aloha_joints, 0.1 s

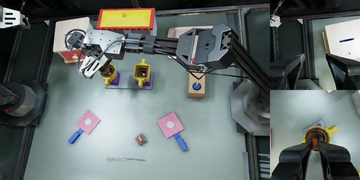R joints -10 35 -33 -4 77 23, 105 82 130, 9 17 -98, 86 -52 -1, 8. L joints 61 -37 35 11 68 -26, 235 385 231, 43 -4 -90, -9 -100 0, 43. Camera -241 -192 854, 33 20 -92, 7 -98 -18
[1.068, -0.640, 0.609, 0.193, 1.183, -0.448, 0.68, -0.181, 0.608, -0.582, -0.065, 1.338, 0.394, 0.13]

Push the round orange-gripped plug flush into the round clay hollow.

[1.068, -0.640, 0.609, 0.193, 1.183, -0.448, 0.69, -0.184, 0.627, -0.570, -0.068, 1.337, 0.400, 0.00]
